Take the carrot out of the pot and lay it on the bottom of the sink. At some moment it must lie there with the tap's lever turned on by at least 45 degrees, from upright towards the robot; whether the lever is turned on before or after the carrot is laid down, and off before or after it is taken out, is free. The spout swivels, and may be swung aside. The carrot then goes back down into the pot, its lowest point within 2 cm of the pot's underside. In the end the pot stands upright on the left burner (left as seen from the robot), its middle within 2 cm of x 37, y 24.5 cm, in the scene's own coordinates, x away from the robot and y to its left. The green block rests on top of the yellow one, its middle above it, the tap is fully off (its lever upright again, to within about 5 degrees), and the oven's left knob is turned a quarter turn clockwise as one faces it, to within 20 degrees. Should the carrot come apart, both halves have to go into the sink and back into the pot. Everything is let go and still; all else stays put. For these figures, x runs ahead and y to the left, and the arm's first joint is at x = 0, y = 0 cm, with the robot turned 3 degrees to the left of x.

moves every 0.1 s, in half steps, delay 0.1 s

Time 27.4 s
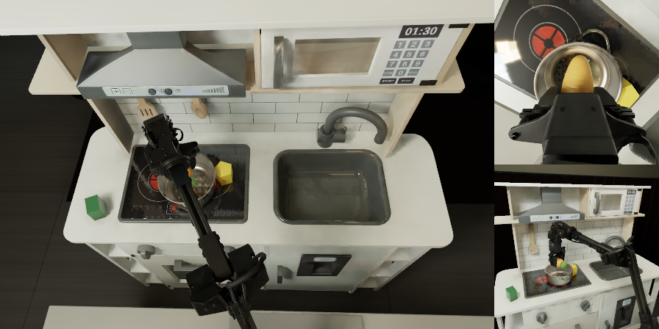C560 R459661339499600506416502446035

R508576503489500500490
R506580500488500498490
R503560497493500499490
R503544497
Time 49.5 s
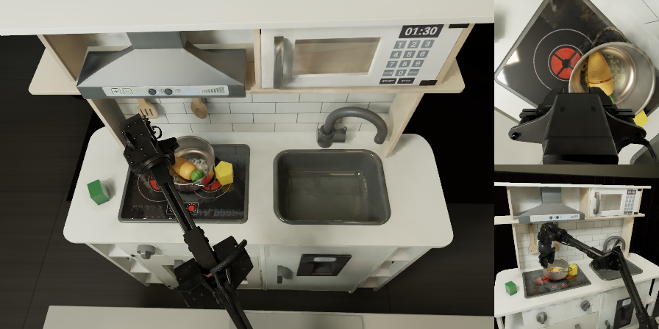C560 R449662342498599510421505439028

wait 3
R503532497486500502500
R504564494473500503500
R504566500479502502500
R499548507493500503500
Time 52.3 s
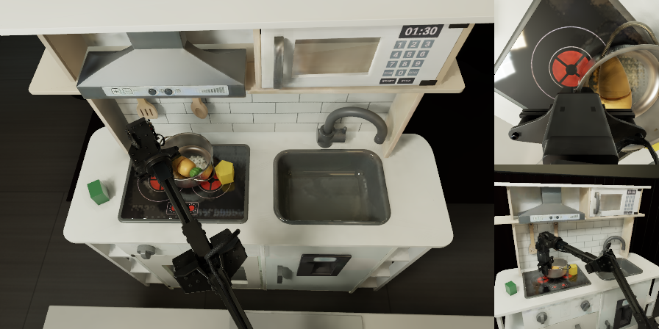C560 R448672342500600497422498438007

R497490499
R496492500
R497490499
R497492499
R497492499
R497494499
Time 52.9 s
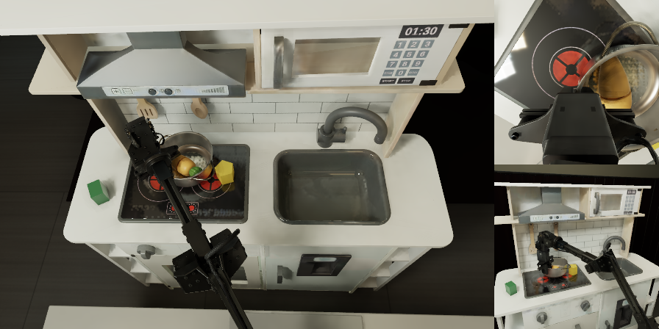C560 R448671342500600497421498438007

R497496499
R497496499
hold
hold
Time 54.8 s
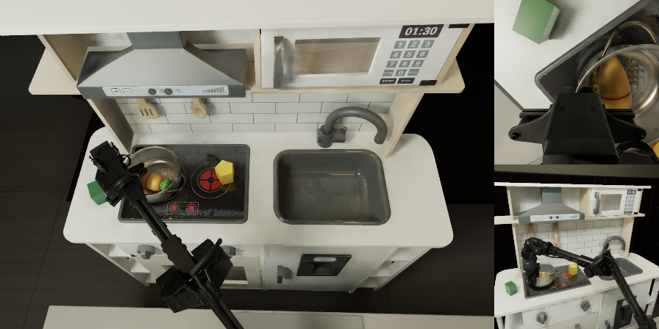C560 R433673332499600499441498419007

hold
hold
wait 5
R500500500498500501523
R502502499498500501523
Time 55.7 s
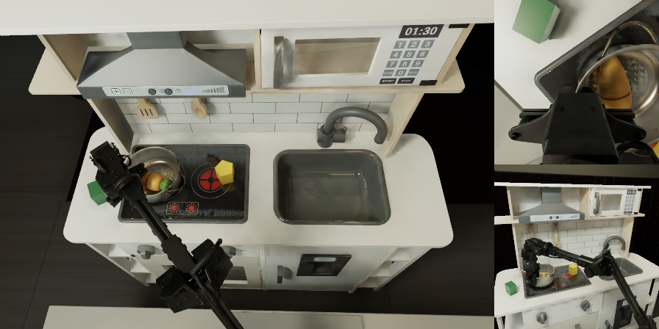C560 R433674332499600499442498419010

R503502501500500500516
hold
hold
hold
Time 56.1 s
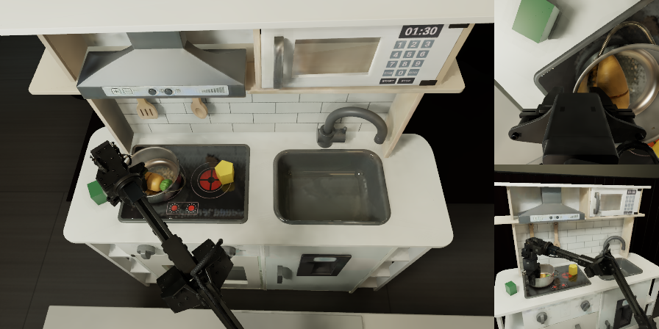C560 R434673332498600499442499419029

hold
R495474504507502497500
R490448506512504493500
R450436510530520516500
R415440514546538537500
R391486504541536537500
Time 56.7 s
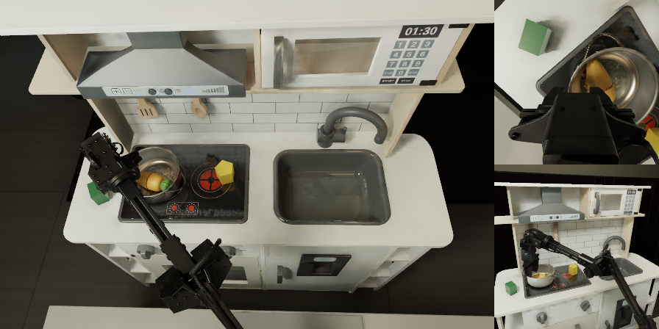C560 R430664336492599514430504428029

R380522498535534533500
R416532490513520521500
R451534486492506512500
R476522495492504508500
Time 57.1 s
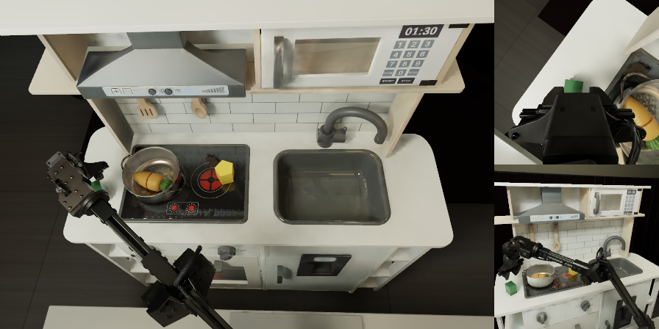C560 R411665336477591535417500444029

R491508499
R496498500
R498496501
R495498498
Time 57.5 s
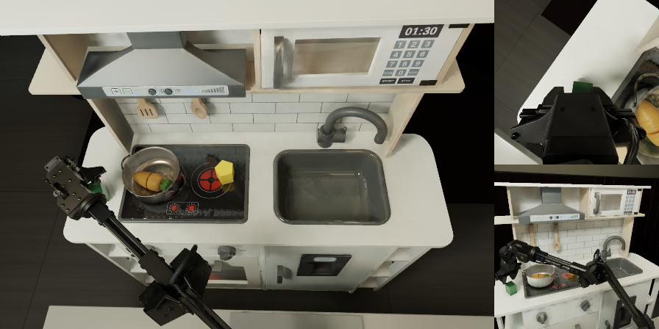C560 R409667335476591534417499445029

R497498499
hold
hold
R507520501498502501520
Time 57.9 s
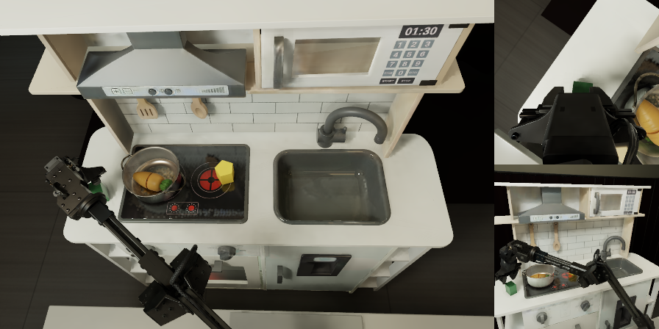C560 R409667335476591534416498445029

R518540506498502501520
R519548503499502498511
R513538505
R505516502
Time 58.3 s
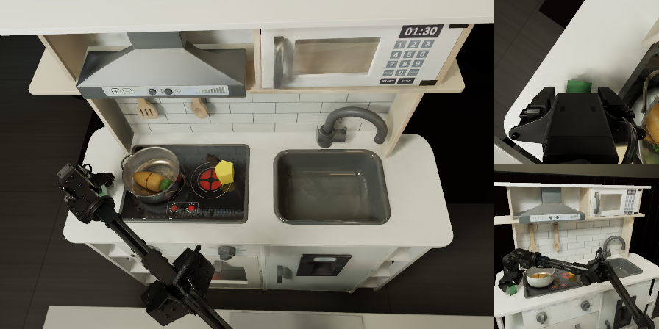C560 R410676336476591533416497446049

R504506500
R504502500
R504502500
R503500503
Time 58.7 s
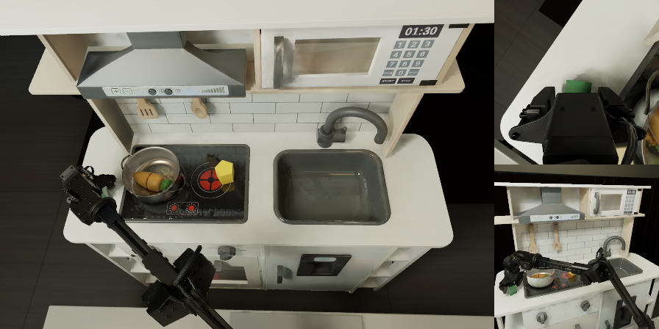C560 R410677336476591533416497446049

R503500503
R503500503
R502502499
hold
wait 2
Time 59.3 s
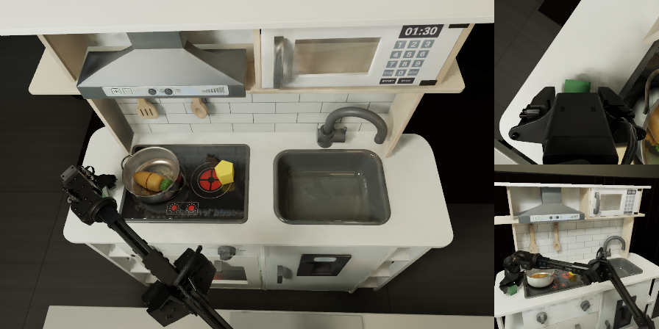C560 R411677336476591533416497446049

R500500500499500498465
R502500499499500498465
R497500499500500500479
R497500499500500500488
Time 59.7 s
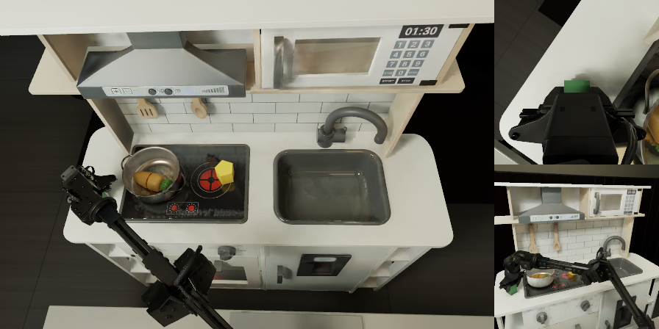C560 R411677336476591533416497446027

R500498500500500500488
R500500500500500500488
R498470496507498497490
R498436496516498496490
R522410506528498499490
R547398515533498501490
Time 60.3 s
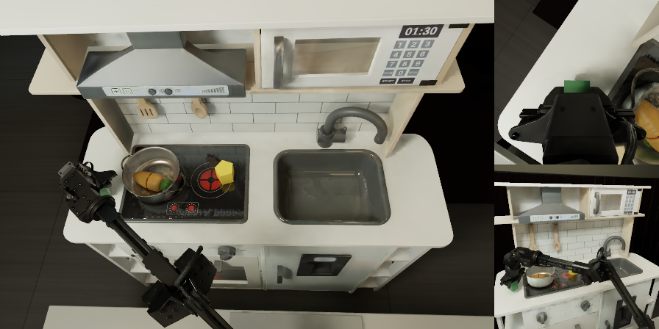C560 R413671338479590539415502447027

R581422512514498503490
R602452510496498506490
R623476520492504506490
R632486525495506504490
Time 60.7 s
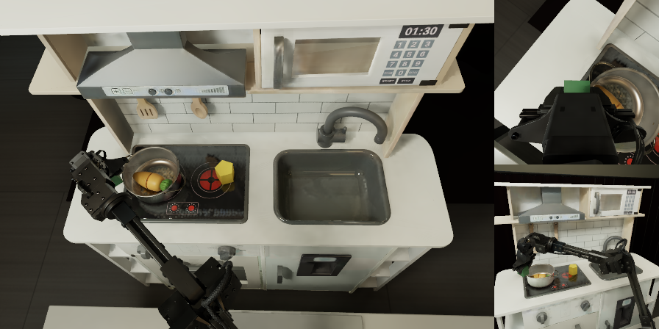C560 R427660338477587543417506444027

R633494523494506502490
R630496522494506502490
R631498519493506503490
R632502516489506500490
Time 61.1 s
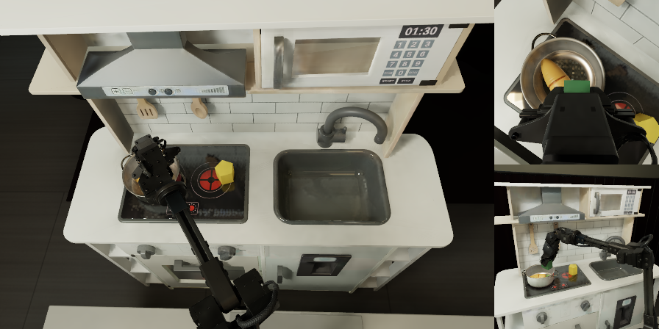C560 R451660342476589538417502444027

R631504517491506499490
R624502518494506502490
R595502515494506502490
R567504511494506500490
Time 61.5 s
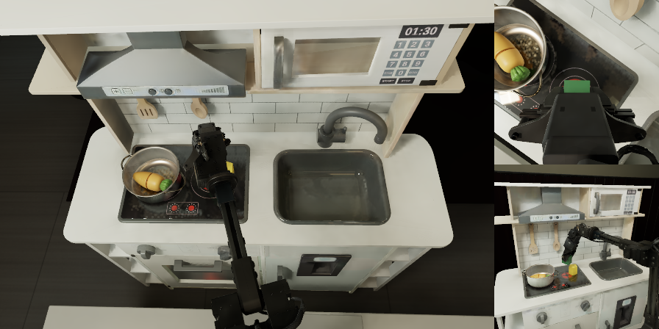C560 R474661345477591534417499445027

R533502506
R512500504
hold
hold
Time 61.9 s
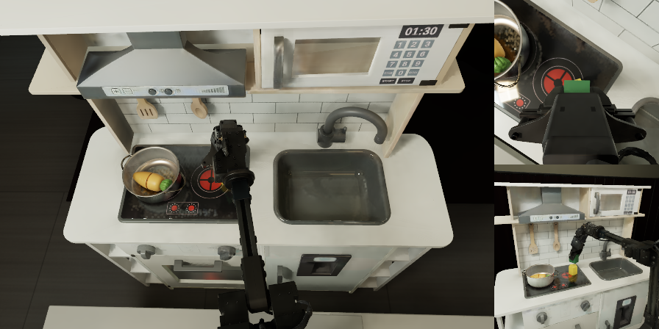C560 R480661346478592532415498447027

hold
R498496501
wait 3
R492518501503498501490
R486538502
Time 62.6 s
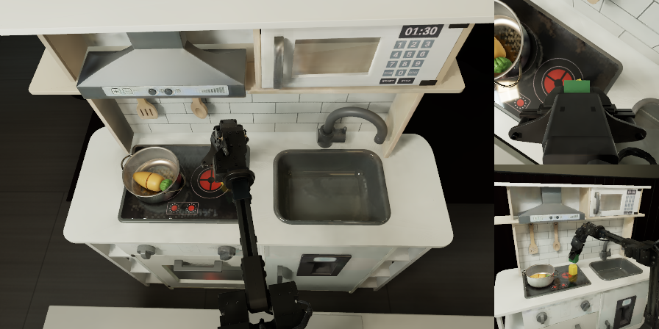C560 R480661346477592533416498446027

R487540499
R492536497
R495524498
R497516497
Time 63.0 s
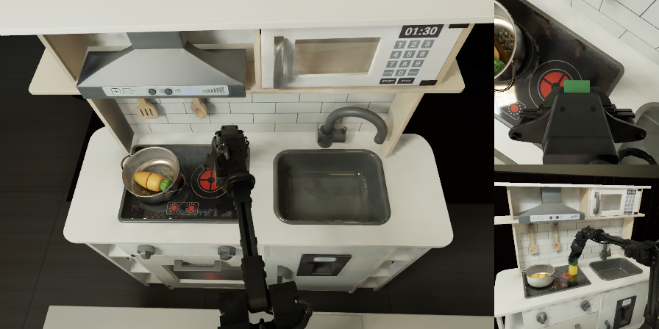C560 R480665347477591535415499447027

R497508497
R497508497
R497508497
R497504499
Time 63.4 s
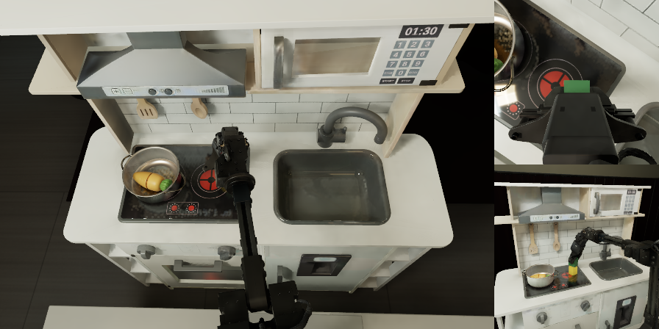C560 R480666347477591534415499447027

R497504499
hold
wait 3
R497502499500500500516
R498500501500500500516
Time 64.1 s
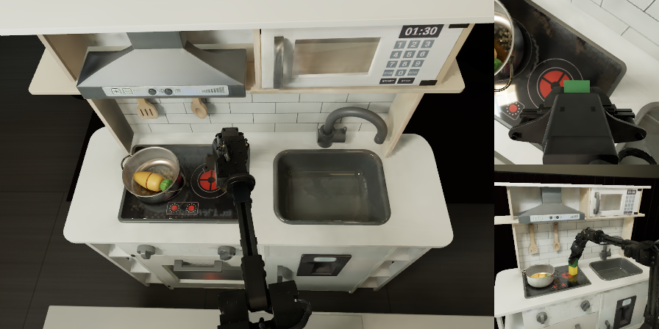C560 R480667347477591534415499447028

R500498500500500500511
hold
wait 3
R503466497501500497500
R504432494
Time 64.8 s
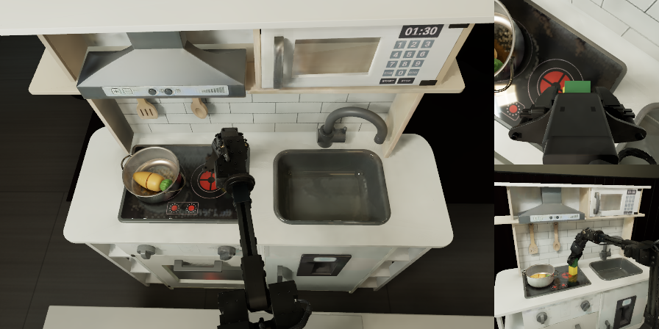C560 R479667346477591533416498447041

R517442473505500496500
R530470453501498493500
R502484428499474466500
R467496416500452442500
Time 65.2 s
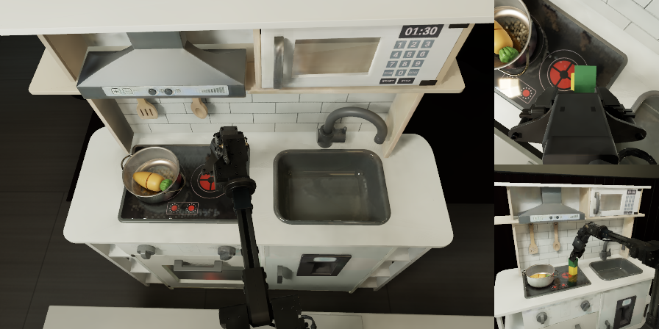C560 R482660340481593531417502444041

R433500411497440436500
R420500412497436436500
R420510416497434434500
R419518415493434431500
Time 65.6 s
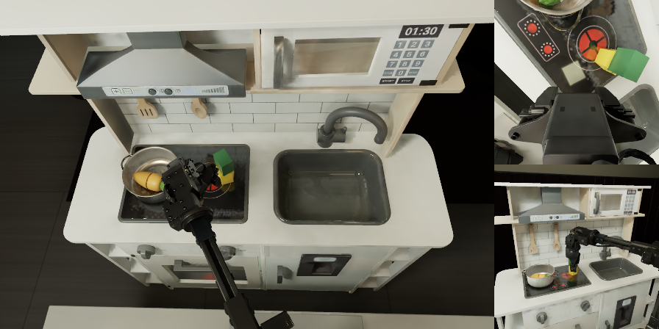C560 R473661324515595527451531418041

R419522419494434433500
R420524423496434432500
R426534431496436432500
R428542441495436431500
